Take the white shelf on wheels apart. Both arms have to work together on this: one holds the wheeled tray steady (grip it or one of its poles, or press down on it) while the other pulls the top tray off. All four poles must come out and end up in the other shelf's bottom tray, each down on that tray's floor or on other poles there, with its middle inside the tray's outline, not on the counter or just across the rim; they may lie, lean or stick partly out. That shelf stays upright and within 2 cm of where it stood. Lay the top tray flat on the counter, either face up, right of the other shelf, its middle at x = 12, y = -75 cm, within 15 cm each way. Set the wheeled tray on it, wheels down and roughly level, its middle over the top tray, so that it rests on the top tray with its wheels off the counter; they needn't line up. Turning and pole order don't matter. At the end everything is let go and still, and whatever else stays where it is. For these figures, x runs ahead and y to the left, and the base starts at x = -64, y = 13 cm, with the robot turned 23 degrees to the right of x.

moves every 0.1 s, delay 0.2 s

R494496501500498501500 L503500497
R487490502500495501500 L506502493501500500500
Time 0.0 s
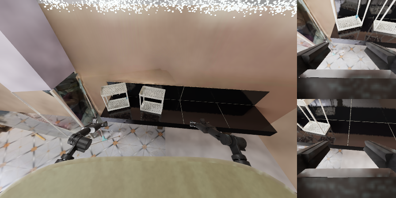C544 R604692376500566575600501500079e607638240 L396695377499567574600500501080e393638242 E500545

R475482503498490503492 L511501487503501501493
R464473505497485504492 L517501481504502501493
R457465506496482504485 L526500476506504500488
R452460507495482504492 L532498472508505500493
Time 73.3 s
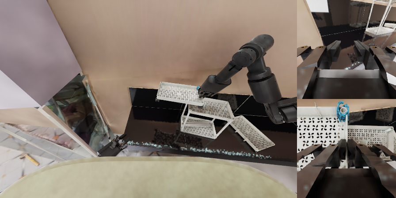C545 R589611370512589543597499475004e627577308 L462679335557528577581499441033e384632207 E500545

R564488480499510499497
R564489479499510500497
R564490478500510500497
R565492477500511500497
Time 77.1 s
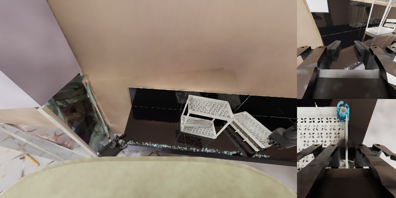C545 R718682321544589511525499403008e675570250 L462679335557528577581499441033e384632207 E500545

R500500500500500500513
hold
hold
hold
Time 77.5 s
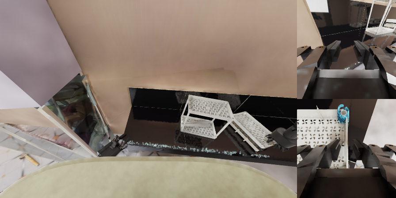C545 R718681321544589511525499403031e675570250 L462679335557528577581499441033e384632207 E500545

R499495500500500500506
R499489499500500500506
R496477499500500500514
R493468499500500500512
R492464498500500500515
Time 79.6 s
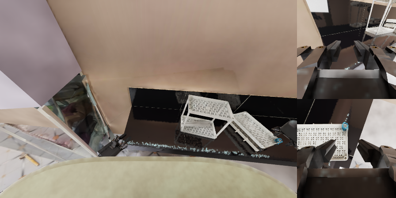C545 R713660320545589512525500403053e677556245 L462679335557528577581499441033e384632207 E500545

hold
hold
hold
hold
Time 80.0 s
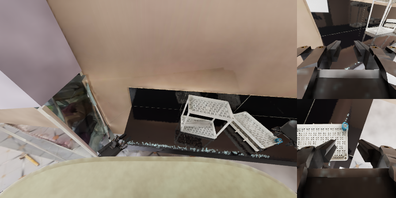C545 R713660320545589512525500403053e677556245 L462679335557528577581499441033e384632207 E500545

done
